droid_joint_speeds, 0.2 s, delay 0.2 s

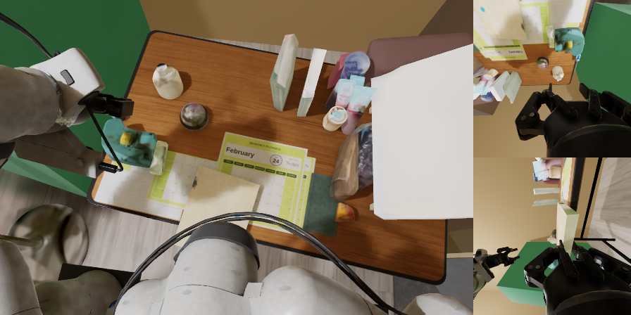R joints 67 60 35 -131 -91 59 94, 152 47 8, 100 1 0, 0 1 -100, 24. L joints -58 -69 50 -163 67 124 -45, 402 256 287, 49 -7 -87, 14 99 0, 70. Camera 128 -28 856, 31 4 -95, 13 -99 0

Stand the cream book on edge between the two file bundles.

[-0.14, -0.26, 0.12, -0.20, 0.03, 0.18, -0.06, 1.00, 0.00, -0.04, 0.01, -0.01, 0.04, -0.02, -0.02, 0.20]
